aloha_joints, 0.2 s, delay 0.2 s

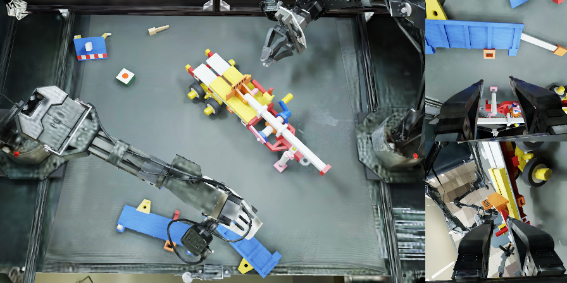R joints -60 23 22 69 87 -26, 186 -125 132, -65 69 -30, -5 -43 -90, 18. L joints -25 35 -30 14 78 103, -180 -50 113, 17 -18 -97, 65 76 -3, 39. Camera -362 5 993, 35 0 -93, 1 -100 0
[-0.431, 0.617, -0.526, 0.236, 1.365, 1.790, 0.66, -1.053, 0.395, 0.378, 1.203, 1.510, -0.461, 0.31]

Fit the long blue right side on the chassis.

[-0.418, 0.711, -0.619, 0.145, 1.413, 1.912, 0.66, -1.060, 0.409, 0.314, 1.210, 1.480, -0.662, 0.31]
